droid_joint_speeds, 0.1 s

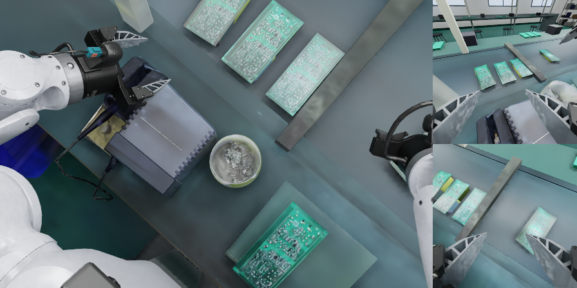R joints -17 -34 6 -103 106 51 -31, 494 -140 171, 42 24 -88, 48 -88 0, 69. L joints 160 -46 -132 -143 -51 28 -5, 308 266 191, 77 -26 -58, -32 -95 0, 83. Camera 167 -5 967, 14 12 -98, 66 -75 0

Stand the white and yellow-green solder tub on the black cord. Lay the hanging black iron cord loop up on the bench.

[0.36, 0.00, -0.47, -0.09, 0.04, -0.13, 0.16, 0.21, 0.34, -0.48, -0.39, 0.07, 0.22, -0.29, -0.68, 0.00]
